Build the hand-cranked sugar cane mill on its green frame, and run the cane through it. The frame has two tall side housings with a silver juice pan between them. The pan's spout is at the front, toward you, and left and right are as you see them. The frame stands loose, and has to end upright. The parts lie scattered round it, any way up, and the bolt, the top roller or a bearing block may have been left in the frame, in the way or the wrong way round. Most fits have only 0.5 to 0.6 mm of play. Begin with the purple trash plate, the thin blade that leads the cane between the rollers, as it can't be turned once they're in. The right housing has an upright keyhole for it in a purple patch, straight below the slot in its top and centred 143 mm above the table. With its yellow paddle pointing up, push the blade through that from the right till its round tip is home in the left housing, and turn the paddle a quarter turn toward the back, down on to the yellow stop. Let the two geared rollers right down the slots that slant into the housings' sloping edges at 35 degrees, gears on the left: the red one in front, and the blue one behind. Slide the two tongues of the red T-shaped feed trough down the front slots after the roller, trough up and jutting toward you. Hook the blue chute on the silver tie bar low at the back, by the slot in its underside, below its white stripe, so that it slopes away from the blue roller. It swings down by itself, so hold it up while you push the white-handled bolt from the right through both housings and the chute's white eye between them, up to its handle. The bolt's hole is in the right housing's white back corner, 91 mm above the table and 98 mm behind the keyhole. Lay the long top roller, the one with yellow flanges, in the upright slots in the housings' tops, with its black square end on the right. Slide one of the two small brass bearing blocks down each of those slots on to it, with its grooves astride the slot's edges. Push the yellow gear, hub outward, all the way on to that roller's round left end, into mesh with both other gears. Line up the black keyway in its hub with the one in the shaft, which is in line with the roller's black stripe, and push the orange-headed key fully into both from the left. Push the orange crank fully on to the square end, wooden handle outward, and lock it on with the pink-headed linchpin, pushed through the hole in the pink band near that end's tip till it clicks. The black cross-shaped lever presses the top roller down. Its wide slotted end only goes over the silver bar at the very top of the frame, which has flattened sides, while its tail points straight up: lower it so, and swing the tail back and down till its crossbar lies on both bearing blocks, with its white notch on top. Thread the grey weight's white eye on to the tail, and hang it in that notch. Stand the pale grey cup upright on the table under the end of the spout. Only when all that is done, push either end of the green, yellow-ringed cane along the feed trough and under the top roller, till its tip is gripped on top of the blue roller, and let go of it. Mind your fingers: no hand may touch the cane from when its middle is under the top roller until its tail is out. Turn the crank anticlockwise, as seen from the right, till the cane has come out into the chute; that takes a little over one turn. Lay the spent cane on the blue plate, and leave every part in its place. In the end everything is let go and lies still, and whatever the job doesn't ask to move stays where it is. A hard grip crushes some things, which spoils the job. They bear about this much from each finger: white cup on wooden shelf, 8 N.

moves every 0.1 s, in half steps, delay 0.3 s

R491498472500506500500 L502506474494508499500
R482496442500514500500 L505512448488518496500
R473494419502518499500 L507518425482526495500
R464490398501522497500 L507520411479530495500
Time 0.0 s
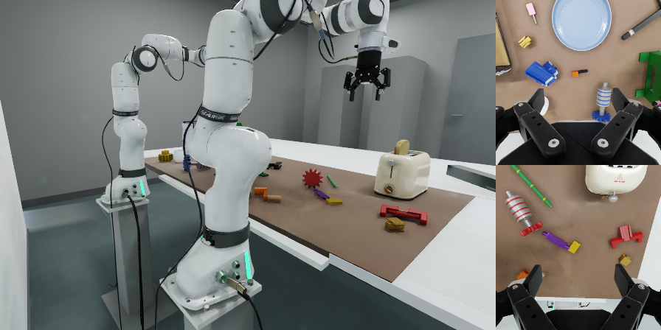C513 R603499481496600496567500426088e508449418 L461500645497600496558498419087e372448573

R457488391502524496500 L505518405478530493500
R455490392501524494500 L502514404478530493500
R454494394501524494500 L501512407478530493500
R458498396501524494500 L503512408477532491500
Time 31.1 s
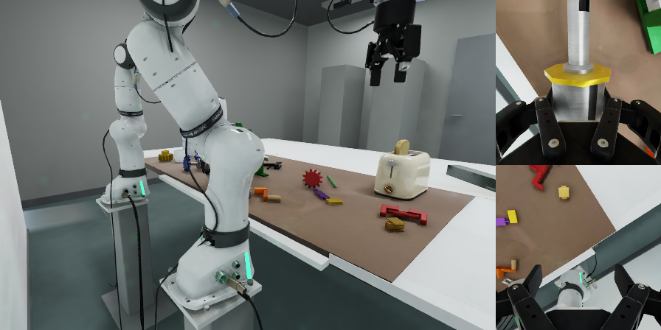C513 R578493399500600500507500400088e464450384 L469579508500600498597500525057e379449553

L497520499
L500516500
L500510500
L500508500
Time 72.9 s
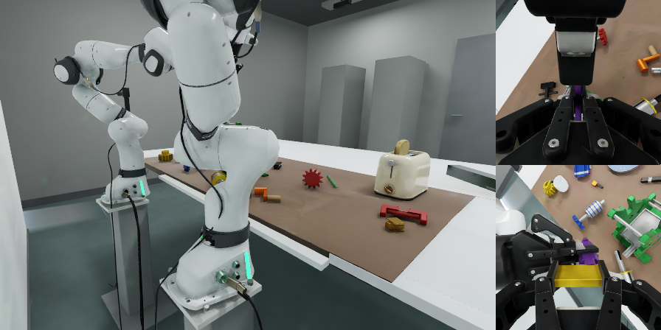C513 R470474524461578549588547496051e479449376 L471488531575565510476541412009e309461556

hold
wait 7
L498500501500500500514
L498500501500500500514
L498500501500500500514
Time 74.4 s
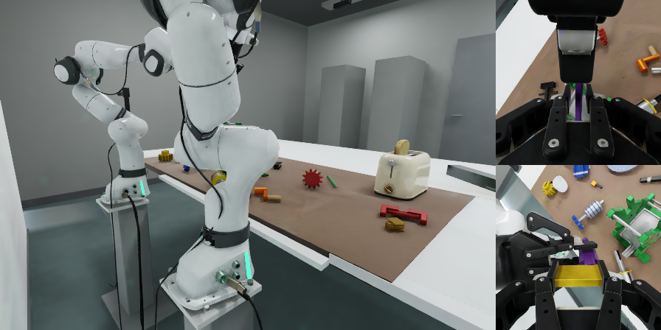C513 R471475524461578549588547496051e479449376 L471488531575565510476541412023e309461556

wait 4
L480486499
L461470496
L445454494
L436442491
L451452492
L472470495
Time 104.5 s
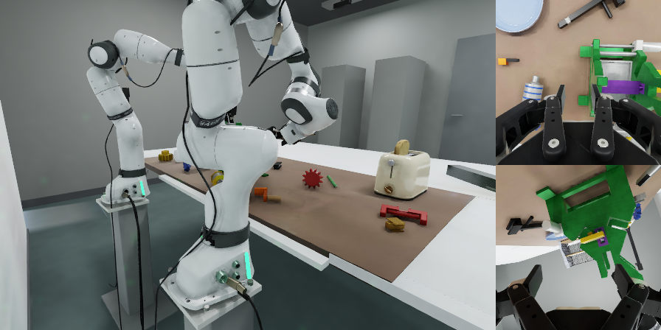C513 R526538525454541579411473463087e492445398 L477520574516597521569505427037e347447549

R553502485468516495500 L417504542483504504500
R553506488469516497500 L419504541483506504500
R556510490467516498500 L420506543484506501500
R559514491467516498500 L422506542484506501500
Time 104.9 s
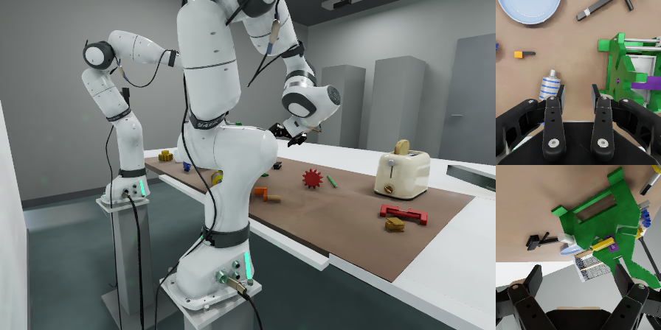C513 R532539521460554574409468475087e490445395 L466520584511598518570505428037e341448549

R561518494466516497500 L423506540484504501500
R567524498464516498500 L423506540484504501500
R570532503464514498500 L425504542484504501500
R572536506464514498500 L426506544484506501500
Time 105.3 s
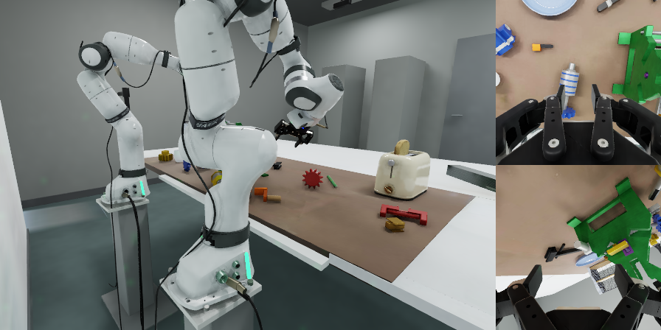C513 R540539517467567567407465489087e488445396 L452520594507599514570505429037e334450547

R576542508464514498500 L424506545486506500500
R578546512463514499500 L424506548487506502500
R577546513463514499500 L425506549488506501500
R581548515463514499500 L424504552489506502500
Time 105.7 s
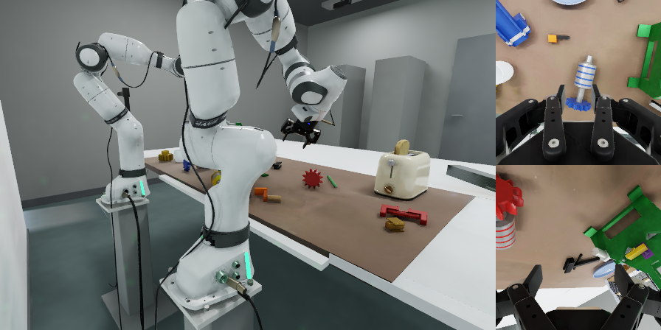C513 R547540516472576559406465500087e489445398 L442519601504599509571504430037e330452546

R582552517464514501500 L424504555491506504500
R583552518464514501500 L424506555491506504500
R587560520464514501500 L447506536494506502500
R585564524465512502500 L472504519496508498500
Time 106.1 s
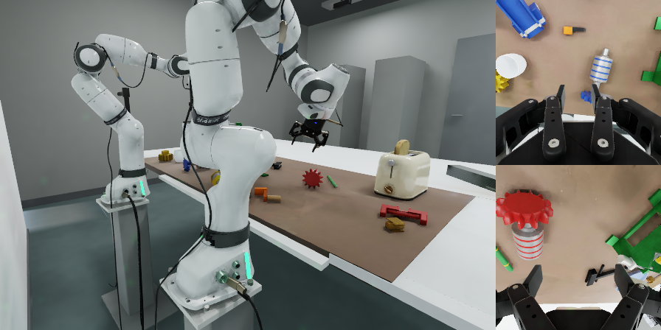C513 R558545515478586546407468516087e494445407 L430519611501600503572502431037e327453545

R579562526468510503500 L491504504498508497500
R566554522474508501500 L499504498499510498500
R548554520480506502500 L499504498499508498500
R531552517486502500500 L499504498499508498500
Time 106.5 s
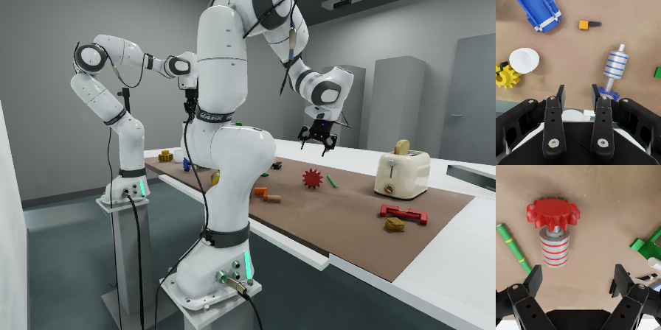C513 R569551517481592534408471528087e500447416 L422519617499600501573501431037e326453544

R521548512488500501500 L499504498499508498500
R515542511490500500500 L499504498
R514538510490500500500 L501504497
R513536513492500498500 L501504497
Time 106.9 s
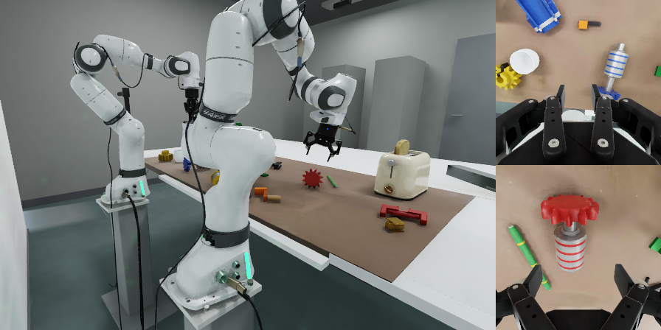C513 R575557519482594528410473533087e506450424 L422519617499600501571501430037e326453544

R513536513492500498500
R513536513492500496500
R513536513492500496500 L504500499
R513530513493500497500 L506500498
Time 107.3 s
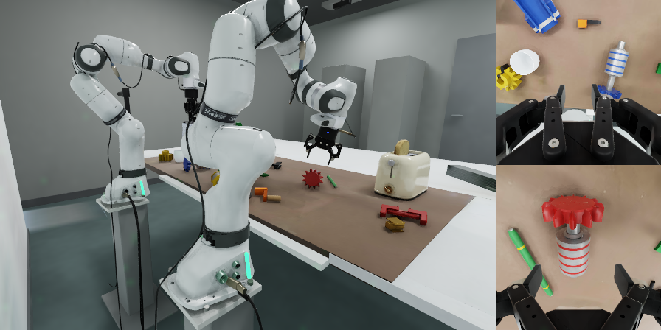C513 R575561519481595526410473534087e508451426 L421519617499600500570501428037e326454544

R512524511493500497500 L507500500
R512520511495500496500 L507500500
R511518509495498496500 L504500499
R511518509495498496500
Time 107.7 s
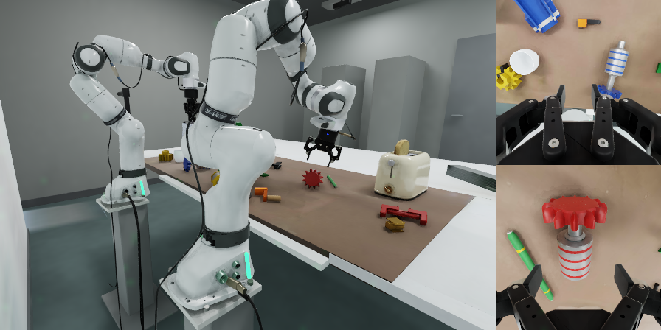C513 R576563520481595525410473535087e509452428 L421519617499600500570501428037e326454544

R511518509495498496500
R508518509
R506514508
R503508505
